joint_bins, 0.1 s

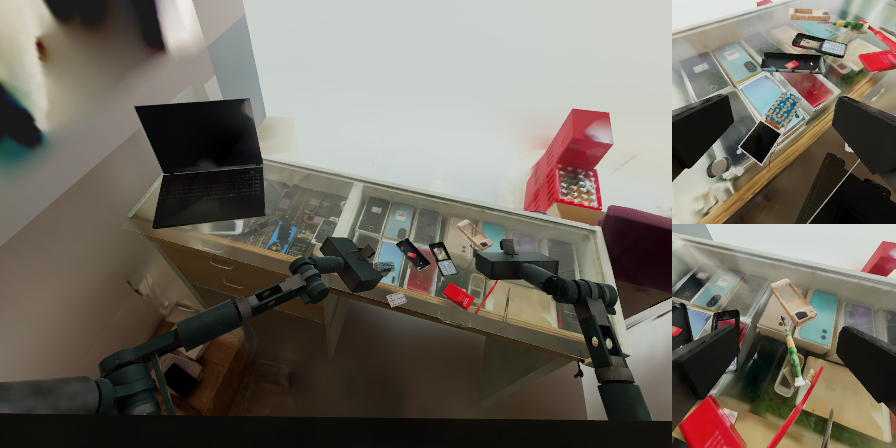R joints -100 76 98 -102 20 46 -8, 599 -410 93, 74 0 -67, 1 -100 1, 80. L joints -107 -102 147 -59 -8 27 0, 588 -91 67, 44 -65 -62, -83 -56 0, 80. Torso joints 364. Base. Camera 108 2 832, 63 2 -78, 1 -100 -1

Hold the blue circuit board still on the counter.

128 128 127 128 128 129 129 255 128 128 128 128 128 128 128 254 128 128 128 128
